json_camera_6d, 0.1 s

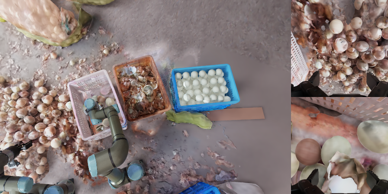R -431 113 1544, -9 21 97, -62 -78 11, 87. L -811 311 1147, -11 -15 98, -97 24 -8, 88. Camera 1612, 1 -31 -95
{"right": {"position": [-0.431, 0.113, 1.544], "rotation": [-0.781, 0.592, -0.196, -0.618, -0.778, 0.111], "gripper": 0.087}, "left": {"position": [-0.811, 0.311, 1.147], "rotation": [0.221, 0.961, 0.169, -0.969, 0.236, -0.075], "gripper": 0.088}}

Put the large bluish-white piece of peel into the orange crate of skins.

{"right": {"position": [-0.432, 0.115, 1.550], "rotation": [-0.781, 0.593, -0.195, -0.618, -0.778, 0.111], "gripper": 0.087}, "left": {"position": [-0.811, 0.311, 1.147], "rotation": [0.221, 0.961, 0.169, -0.969, 0.236, -0.075], "gripper": 0.088}}
